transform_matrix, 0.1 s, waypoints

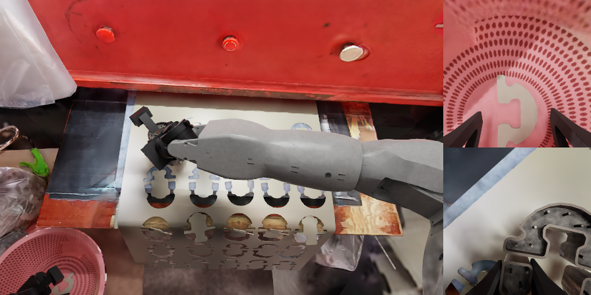R 588 152 99, 35 35 -87, 69 -72 -1, 26. L 287 481 -219, 27 -33 -90, -77 -64 0, 64. Camera 259 58 769, 44 -10 -89, -8 -99 7
right matrix: 0.633 0.692 0.347 0.588 0.599 -0.722 0.347 0.152 0.491 -0.012 -0.871 0.099; gripper: 0.026
left matrix: 0.576 -0.770 0.274 0.287 -0.697 -0.638 -0.328 0.481 0.428 -0.002 -0.904 -0.219; gripper: 0.064

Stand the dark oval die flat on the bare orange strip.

right matrix: 0.633 0.693 0.346 0.586 0.599 -0.721 0.349 0.143 0.491 -0.013 -0.871 0.098; gripper: 0.000
left matrix: 0.574 -0.772 0.272 0.287 -0.699 -0.635 -0.330 0.482 0.427 -0.001 -0.904 -0.209; gripper: 0.065
